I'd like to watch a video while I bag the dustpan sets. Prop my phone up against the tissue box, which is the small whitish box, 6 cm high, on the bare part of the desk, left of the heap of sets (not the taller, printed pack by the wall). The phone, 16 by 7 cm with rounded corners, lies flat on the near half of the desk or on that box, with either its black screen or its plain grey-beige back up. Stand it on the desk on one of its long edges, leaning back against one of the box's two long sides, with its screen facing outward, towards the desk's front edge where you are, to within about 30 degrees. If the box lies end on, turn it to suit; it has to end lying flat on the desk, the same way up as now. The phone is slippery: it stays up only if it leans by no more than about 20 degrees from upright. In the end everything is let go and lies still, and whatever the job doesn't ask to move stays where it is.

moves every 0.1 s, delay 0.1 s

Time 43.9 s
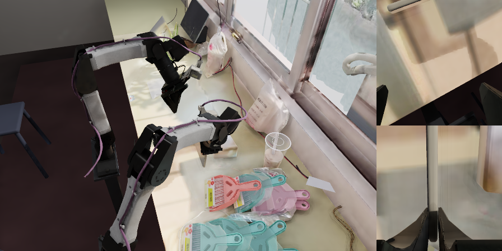C543 R515710437480578559598511519008 L490677463546583469491470405086

R512491508500504503492 L495508507503498504500
R511490506502503501492 L497504504
R509488506503502499492 L497504502
R507486505504501498492 L498504502
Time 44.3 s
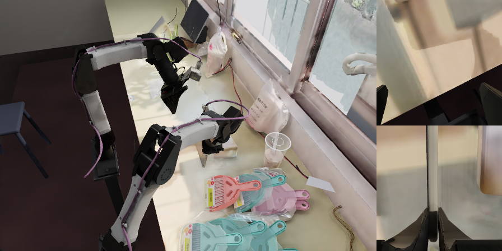C543 R515711437479579557598515516008 L489678464545584471492471404086

R507487505504501498492 L498503501
R507487505504500498492 L498503501
R507487505504500498492 L498503501
R508487505504500498492 L498503501
R508488504504500498492 L498503501
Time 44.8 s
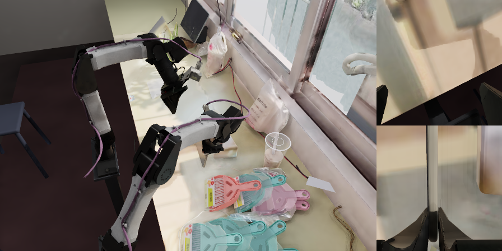C543 R516711437479579557598515515008 L489678464545585471493472404086

R507488504504500498492 L498503501
R507488504504500498492 L498503501
R506488505504500498492 L499502501
R506488505504500498492
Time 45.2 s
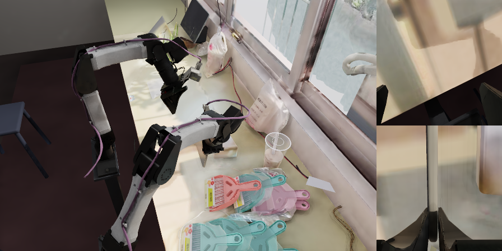C543 R516711437479579557598515515008 L489678465545585472493472404086

R507488504504500498492
R507488504504500498492
R511488505504500498492
R514489506504500499492
R518492508505499500492
R521495507506499500492
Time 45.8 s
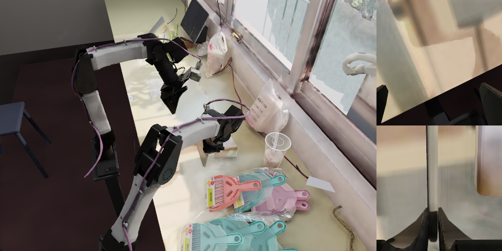C543 R517711439478580556597516515008 L489678465545585472493472404086

R523498506506499501492
R521500503506498501492
R518500502505498500492
R515501501504498499492
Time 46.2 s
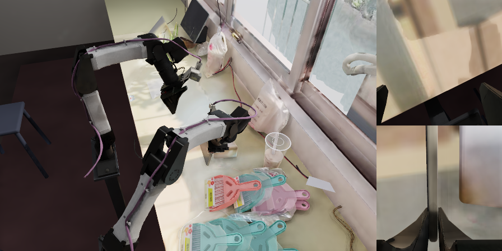C543 R520712440475577559597519517008 L489678465545585472493472404086

R515502500503499499492
R515504500503499499492
R513503498
R513505497
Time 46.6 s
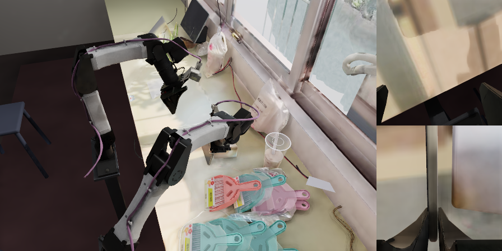C543 R522713441473575560596520518008 L489678465544585472493472404086

R514508497
R514508497
R513508497
R513508497
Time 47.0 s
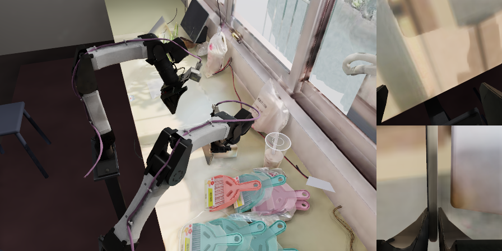C543 R522713441473575560596520518008 L489678465544585472493472404086

R513508497
R513508497
R513508497
R513508497
R512508497
R510508497500500497492
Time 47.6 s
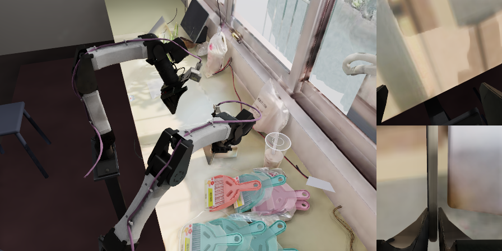C543 R523713441473573562596520518008 L489678465544585472493472404086

R507508496499500497492
R506508496498500497492
R504509496497500498492
R504509496497500498492
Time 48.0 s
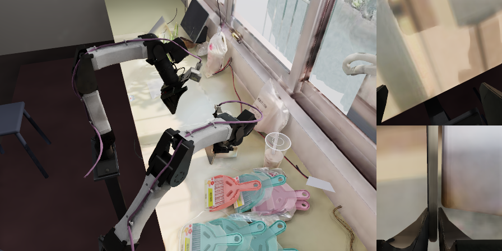C543 R524713442473573563596519519008 L489678465544585472493472404086

R504508496497500498492
R504508496497500498492
R504509495497500498492
R504509495497500498492
R503509495497500498492
R503508495497500498492
R503509495497500498492
R504509494497500498492
R505509492497500498492
R506509491497500498492
R506509490497500498492
R506509491497501499492
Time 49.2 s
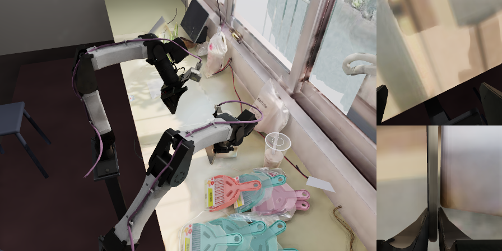C543 R524713442473573563596518520008 L489678465544585472493472404086

R505509491496501499492
R504509491496501499514
R504509492496501499506
R504508492496501499500
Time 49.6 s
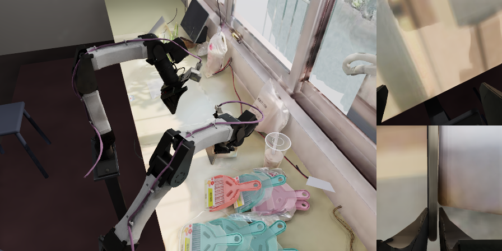C543 R526715440474574562596518520017 L489678465544585472493472404086

R500501495
R499496497
R499495497
R499495497
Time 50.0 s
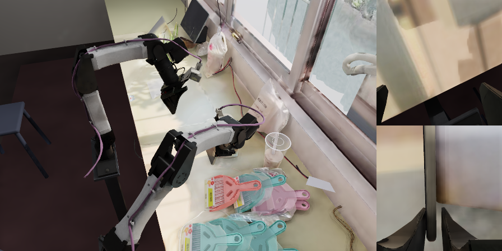C543 R526716440474574561596518520014 L489678465544585472493472404086

R499496497499501500519
R499496497499501500519
R498495497499501500512
R498495498
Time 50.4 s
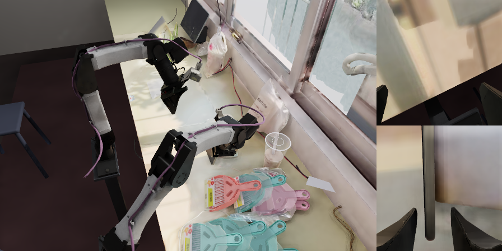C543 R526716440474575561597517519033 L489678465544585472493472404086

R497495498
R497494498
R497482495
R496470492
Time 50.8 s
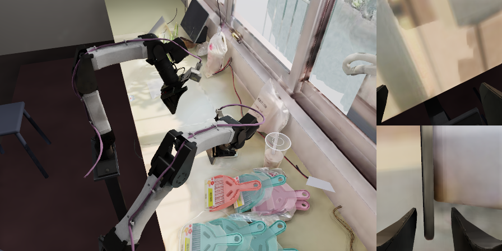C543 R526716439473576560596519519033 L489678465544585472493472404086

R494453490502501496500
R494438490505501490500
R486431488506501486500
R479429487507501483500
